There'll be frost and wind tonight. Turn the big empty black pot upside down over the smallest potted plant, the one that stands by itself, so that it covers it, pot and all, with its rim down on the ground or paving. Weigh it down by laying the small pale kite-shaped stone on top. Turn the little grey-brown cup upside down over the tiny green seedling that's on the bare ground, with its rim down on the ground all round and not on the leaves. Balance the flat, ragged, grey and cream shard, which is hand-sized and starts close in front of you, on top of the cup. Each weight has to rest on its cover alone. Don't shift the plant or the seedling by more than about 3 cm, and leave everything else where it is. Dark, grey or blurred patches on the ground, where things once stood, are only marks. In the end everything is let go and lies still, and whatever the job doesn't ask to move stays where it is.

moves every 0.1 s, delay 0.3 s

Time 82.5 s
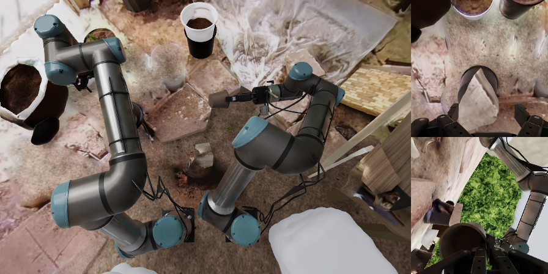C574 R519731358402489481517410460007 L391721370505600497572498569088

L549527545515506489500
L558529549517507487500
L567530551519508486500
L575530551521510484500
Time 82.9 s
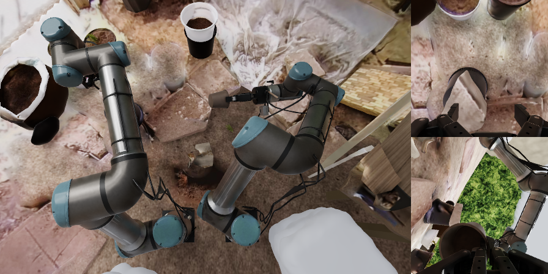C574 R518731358402489481517410460007 L397725376510599505573489567088

L583529548522511483500
L589527543524513481500
L595524536524515480500
L599520527525516479500
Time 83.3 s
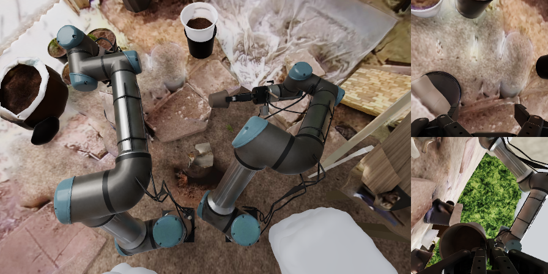C574 R518731358402490481517410460007 L412733389522596519575471559088

L602515517525518479500
L603510505525519478500
L603506493525520478500
L601502480525521478500
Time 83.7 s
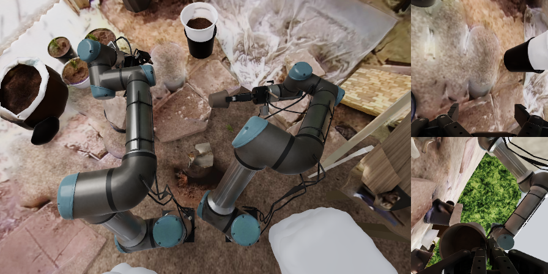C574 R518731358402490481517410460007 L434739399540585534574448542088

L598499467524522479500
L593496456524523480500
L587493446523523481500
L580491438521523482500
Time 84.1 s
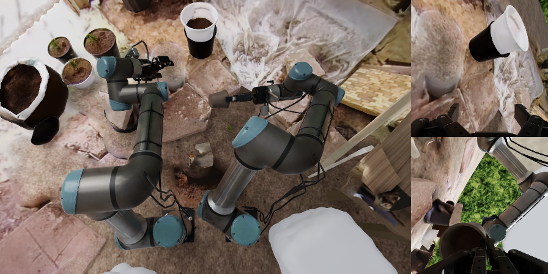C574 R518731358402490481517410460007 L459741400560568542568429518088

L572490432520522483500
L564490428518521484500
L555491427517520486500
L546491430515518487500
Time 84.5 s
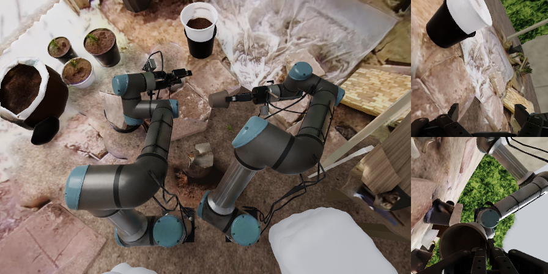C574 R518731358402490481517410460007 L481739388577548541556418491088

L538492435513516489500
L530493442511514491500
L523495452509511493500
L516496465506508495500
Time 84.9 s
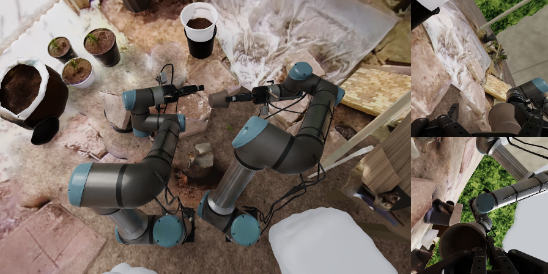C574 R518731358402490481517410460007 L495737372589533533543415470088

L510498477504506497500
L506499487502503498500
L503500493
L501500497
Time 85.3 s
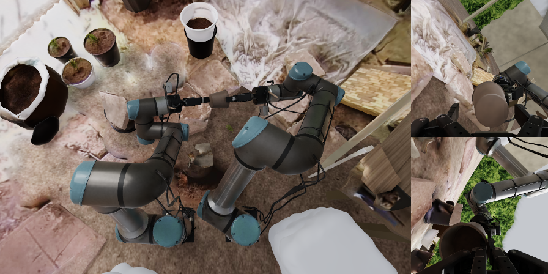C574 R518731358402490481517410460007 L501735360593525526534415459088

hold
hold
hold
hold
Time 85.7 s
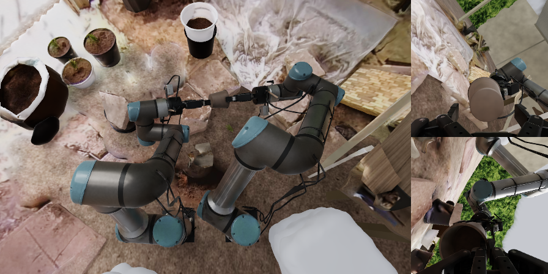C574 R518731358402490481517410460007 L502735358594523524532415458088

L508502503
L523504508
L531504511500500501500
L527503510
L520502508
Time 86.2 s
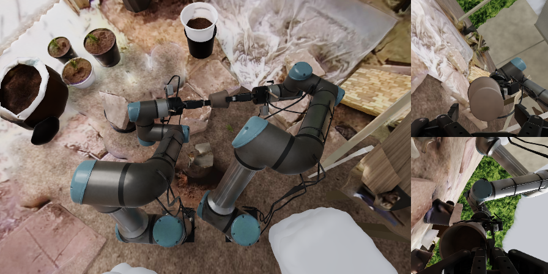C574 R518731358402490481517410460007 L503735358594523524532415458088

L511500505
L506500503
L503499502
hold
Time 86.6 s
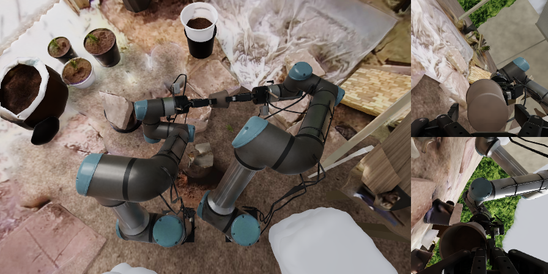C574 R518731358402490481517410460007 L509736360594524524532415458088

hold
hold
L500500500500500500460
L500500500500500500460
